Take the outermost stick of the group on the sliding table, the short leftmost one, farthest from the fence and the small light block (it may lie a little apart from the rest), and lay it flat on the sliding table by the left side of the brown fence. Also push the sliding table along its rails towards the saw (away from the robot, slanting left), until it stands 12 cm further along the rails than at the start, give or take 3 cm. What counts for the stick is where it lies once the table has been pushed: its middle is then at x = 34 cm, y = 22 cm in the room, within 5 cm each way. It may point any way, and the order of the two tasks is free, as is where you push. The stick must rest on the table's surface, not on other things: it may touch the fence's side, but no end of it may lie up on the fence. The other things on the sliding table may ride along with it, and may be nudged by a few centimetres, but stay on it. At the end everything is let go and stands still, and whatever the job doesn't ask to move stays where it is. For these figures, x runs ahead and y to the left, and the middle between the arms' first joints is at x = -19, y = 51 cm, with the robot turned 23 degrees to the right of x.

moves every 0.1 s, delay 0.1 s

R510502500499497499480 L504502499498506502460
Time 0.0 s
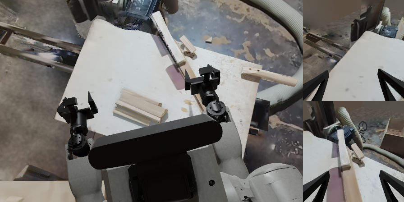C575 R542745348479536591597498523089e575734193 L425745321480536591598499522089e463733166

R521505499497494497480 L511502499496512505460
R532506498495491495490 L513503497495517507468
R539507498495490493500 L512504496494518508489
R536507497495489494500 L514503496494519508500
R535508497495490494500 L514502497494519508500
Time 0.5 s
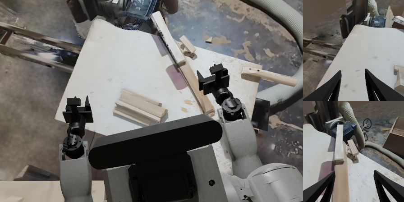C575 R554745348469542585593495536069e589731195 L430748319500543590600509496043e447731163

R535509497494490494500 L514502497495519508500
R537511497494490494500 L514503497495518508500
R538511497494490493500 L513502498495518508500
R538510497494490493500 L514502498494519508500
R536509497494489494500 L512502499495519509500
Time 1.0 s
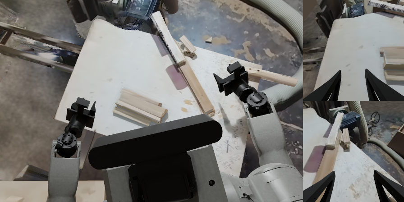C575 R570749347459552575585491552069e610724199 L437751316522554581591518463044e423726164

R537508498494489494500 L512502499495519509500
R538509498494490494500 L512503498495518508500
R538508498495490494500 L512503498495518508500
R538508498495490494500 L511503498495518508500
R538509498494490494500 L511502499495519508500
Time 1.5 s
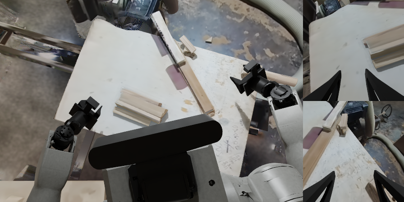C575 R587752346452561563573489567069e628714204 L444753314539565565572523434044e402720172

R538508498494490494500 L509501500495518508500
R538507499494490494500e525480515 L510502500495518508500
R538507499494490494500e521482515 L510501500495518508500
R538506500495491494500 L510501500495518508500
R538506500495490495500 L509500502496518508500
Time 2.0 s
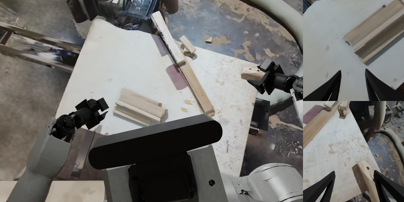C575 R603755345447570548560491579069e640704211 L450757310547578542544521413044e387714186

R539506499495490494500 L509500503497518508500
R541505500495490494500e517484518 L510500502496519508500
R539505500495490494500e513488518 L511500502496518508500
R538505501495491494500 L511499503496518508500
R538504502495491495500 L511499503496519507500
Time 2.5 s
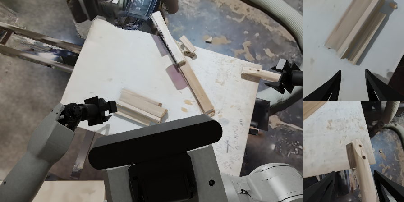C575 R621758343446577533544493589069e648697219 L456759308546587519512515402044e380711202

R538503501495490494500 L511499503496519507500
R537502503495491494500e510488521 L511499504497516506500
R525501502497494496500e504497514 L510498506499510503500
R520499505498496497500 L510498504499509503500
R517501501498496498500 L508501500497510504500
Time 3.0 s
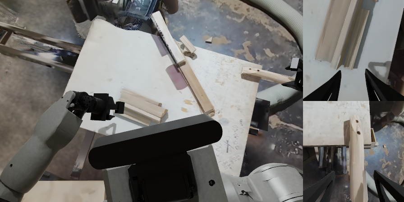C575 R635759344449583521531495595069e652692227 L459760308540592503488508401044e380712215

R519503499497496498500 L510501499497511503500
R518500502498496497500 L509498505499508502500
R511498502498498498500 L506498504500505501500
R508497503499498499500e500501507 L505499502500504501500
R508499502499498499500e499502506 L505500499499505501500
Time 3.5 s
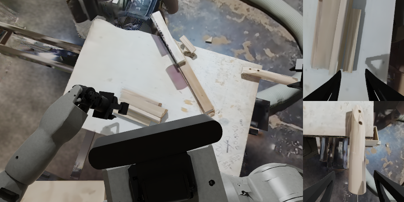C575 R640760343449585515526498597069e653691229 L461761307536593495476504403044e381712221

R510500503499498498500 L506502498499506502500e498496513
R509501500 L507499501499506502500e497495516
R510501499498498498500 L505497503500505502500
R509500500499498499500 L502497505500504501500
R507498502 L503499502
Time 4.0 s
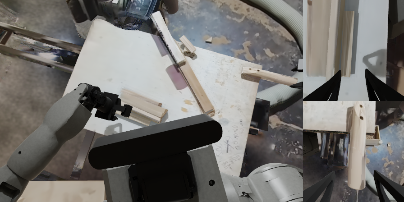C575 R644762342450586513523499597069e653691231 L462762306532594489468500405044e381711225

R504498502 L503500501
R502498501 L505500499
R502499501 L504499500
R502499501 L503499500e498497504
R502499501
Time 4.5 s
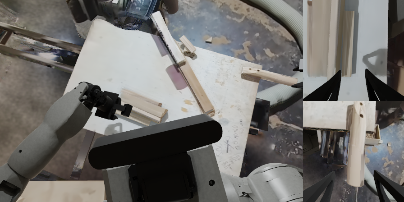C575 R645762343450586512523499597069e653690232 L463762306532594488467499406044e381711226

hold
hold
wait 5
R495506502500502500492 L499501500504501499500
R490512503500504500492 L498502500508502497500
R487517504500504500495 L497507499509503497500
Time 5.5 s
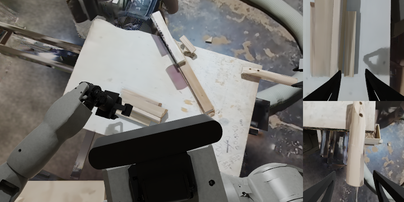C575 R643764344451586513525500597061e653691233 L463762308535594495465508407044e380711225

R487518504 L496514497507503497500
R488519504 L499523502504502499500
R489518504 L499530507
R492516504 L501531509
R492514504 L505528506
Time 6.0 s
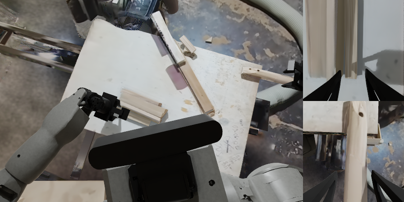C575 R638772345451586513525500597061e651694234 L462772310536593499464513408044e380711222

R495508503500501500460 L503516503500500500460
R498503501500501500460 L503507502501500499460
R500500500500500500460 L502502499500500500471
R499500498499500500460 L502502498500500500475
R499501498499500500460 L501502498500500500475
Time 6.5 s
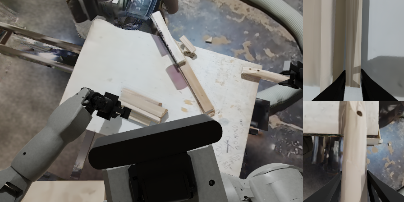C575 R637774346452586514526499596042e650695235 L462775311536593500464514408026e382713222

R499501498499500500460 L500502498500501500475
R500500498 L500489497
L500478496
R500501498 L500479497
R500501498 L498481501
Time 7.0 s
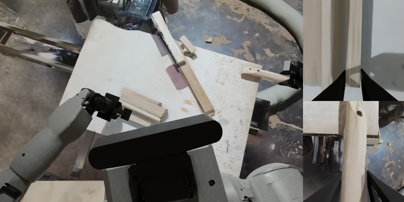C575 R637774346452586514526499596042e650695235 L464771309536593499462514408026e381712222

L499482502
L499482502
L500483503
L499487503
L499488502
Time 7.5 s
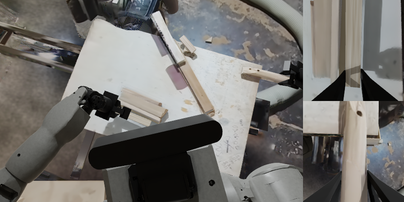C575 R637774346452586514527499596042e650695235 L463765309536593499463514408026e379710223

L499489502
L499488502
L499489502
L499491502
L500494502
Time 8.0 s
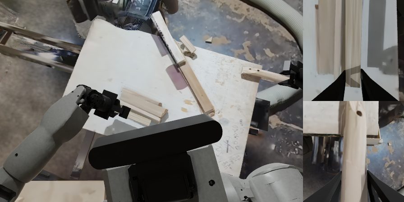C575 R637774346452586514527499596042e650695235 L463761309536593499463514408026e378709223

L499497502
L500497501
L500497501
L499498501
L499498501
L500499501
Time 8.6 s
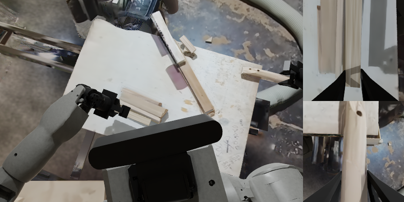C575 R637774346452586514527499596042e650695235 L463761310536593499463514408026e379709224

hold
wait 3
R496500501 L503501514500504500490
R492500502 L506501529500508500490
R491499504 L508499537501508500490
R486500505 L511497539501509499490
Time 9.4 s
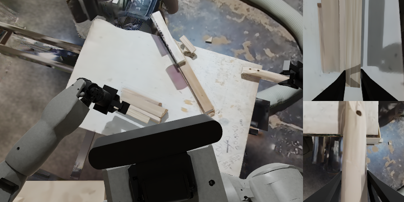C575 R637774346453587514528500596042e650696235 L463761318536593496457513411026e382711231

R481500506 L511498537501510500490
R477500508 L510501540500510500490
R480500507503499502490 L508499529501507500490
R480500507503499502490 L509498529501507499490e509494531
R479500507503499502490 L508500531500509500490e510491535
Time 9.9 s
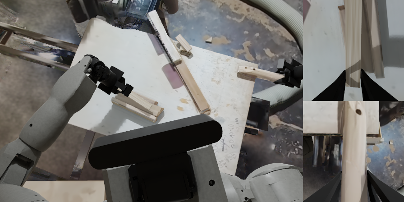C575 R631774348454588513528501596042e649697237 L468761333535593489442513420026e391712249

R476499509503499502490 L506502539500510501490
R478500507503499502490 L506495534502506500490
R477500508503499503490 L509494531502507499490
R477500508503499503490 L510499532501509499490e514488535
R475499509503499502490 L507504537499510501490e518485540
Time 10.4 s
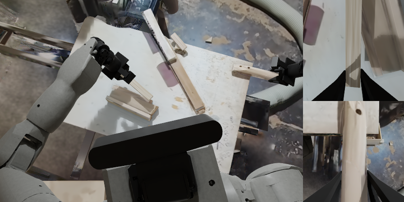C575 R626774350454588513528501596042e648698238 L470761347534593486433513427026e396709262

R478500507503499502490 L506498530501507501490
R477500508503499502490 L509492534502507499490
R477499509503499503490 L511496534501509499490
R475499509503499502490 L506502539500509501490e524481539
R478500507503499502490 L509500526500507500490e514481530
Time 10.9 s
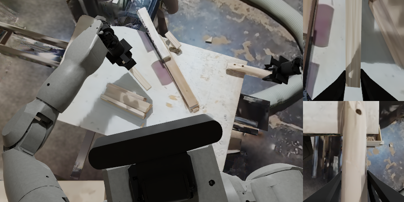C575 R619774352454588512528501596042e647700240 L472763362531593480423512438026e405704277

R478500507503499502490 L509495529501509499490
R477499509503499502490 L507496537501511499490
R476499509503499502490 L506501538501511501490
R475500508503499503490 L511509531501508501490e532482530
R479500507503499503490 L513515523500506500490e529485524
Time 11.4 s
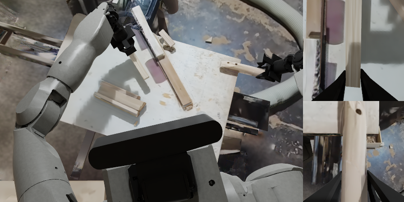C575 R612774354455588512528501596042e646701242 L476763376528593477414514451026e417697290

R482499506503499503490 L507516520500504500490
R487499505503499502490 L502506514
R489500504503499502490 L501510505
R491500503503499502490 L499513502
R491500503503499502490 L499516501e505498503
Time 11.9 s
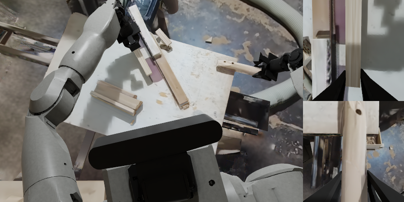C575 R610774355454588512528501596042e645702243 L478768382528593476412514454026e426694296

R491500503503499502490 L501513500e504497504
R491500503503499502490 L501510500
R492500503503499502490 L502504504
R493500502 L500506503
R495500501 L501508501
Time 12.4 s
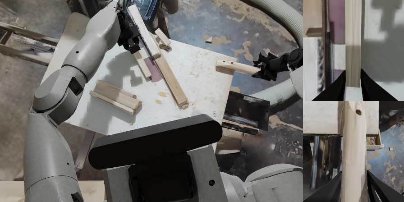C575 R608774355453587514528500596042e645703243 L478774382527593475412514454026e428694297

R498501500 L500508500
R500500500500499500518 L501506499500500500514
R501500501500499500518 L501503499500500500514
R501500500500499500517 L500502499500500500513
R507499503499503498500 L500502499
